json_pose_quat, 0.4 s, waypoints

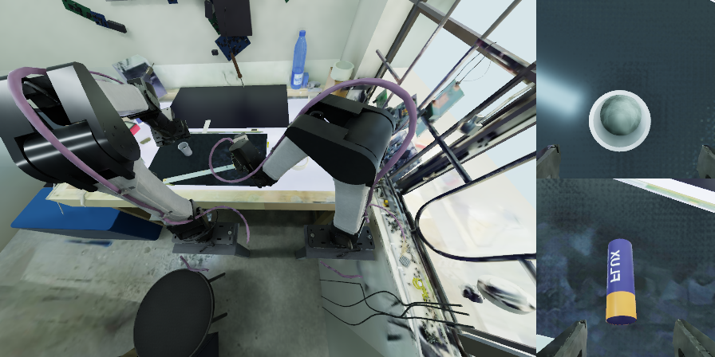R 305 125 56, 75 43 -51, 50 -87 1, 44. L 344 382 103, 36 17 -92, 42 -91 0, 69. Camera -88 -11 546, 50 4 -87, 4 -100 -3
{"right": {"position": [0.305, 0.125, 0.056], "rotation": [0.126, -0.838, -0.227, -0.479], "gripper": 0.044}, "left": {"position": [0.344, 0.382, 0.103], "rotation": [0.043, -0.956, -0.212, -0.198], "gripper": 0.069}}

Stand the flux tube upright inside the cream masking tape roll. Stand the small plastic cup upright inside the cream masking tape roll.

{"right": {"position": [0.334, 0.151, 0.018], "rotation": [0.133, -0.836, -0.241, -0.475]}, "left": {"position": [0.355, 0.393, 0.058], "rotation": [0.042, -0.955, -0.213, -0.200], "gripper": 0.064}}
